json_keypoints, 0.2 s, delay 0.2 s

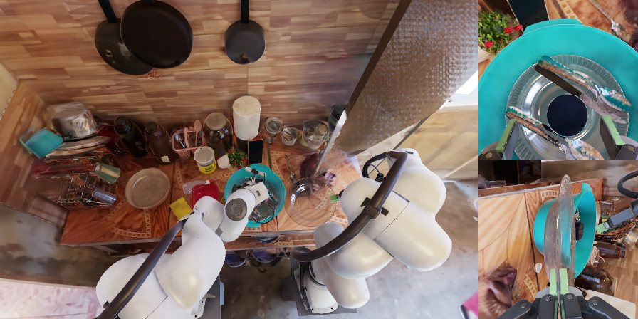R 259 -361 221, 3 87 -49, 2 49 87, 6. L 328 -24 191, 52 -20 -83, -38 -92 -2, 91. Camera -91 28 1210, 49 0 -87, -5 -100 -2
{"right": {"points": [255.3, -465.3, 279.0, 258.9, -366.7, 209.5, 259.4, -354.3, 231.8]}, "left": {"points": [265.1, -0.7, 290.4, 306.5, -75.5, 189.6, 348.6, 26.8, 191.7]}}

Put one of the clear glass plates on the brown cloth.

{"right": {"points": [251.8, -524.7, 247.8, 256.4, -423.1, 183.2, 256.8, -413.7, 201.3]}, "left": {"points": [266.0, -13.9, 284.7, 311.6, -89.3, 186.2, 349.5, 14.8, 186.4]}}
